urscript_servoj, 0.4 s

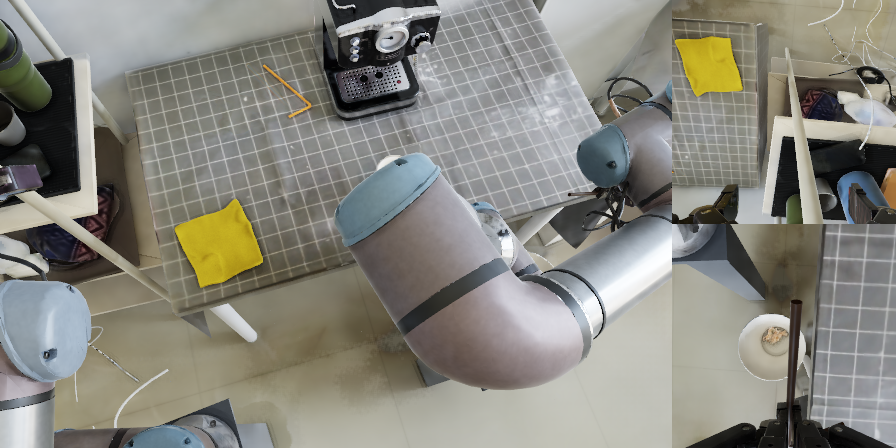R joints 9 -119 141 -115 -92 12, 167 -558 877, -2 -8 -100, 100 -4 -2, 5. L joints 71 -126 112 -103 -81 -14, 377 357 1158, 48 0 -88, 3 100 1, 87. Camera -25 50 1743, 33 -13 -93, -36 -93 0
servoj([0.1570, -2.0797, 2.4524, -2.0083, -1.5999, 0.2085]) # right
rq_move(240) # right
servoj([1.2408, -2.1996, 1.9517, -1.7928, -1.4207, -0.2509]) # left
rq_move(0) # left

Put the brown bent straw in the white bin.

servoj([-0.2361, -1.7359, 2.6966, -2.5290, -1.5729, -0.2180]) # right
rq_move(255) # right
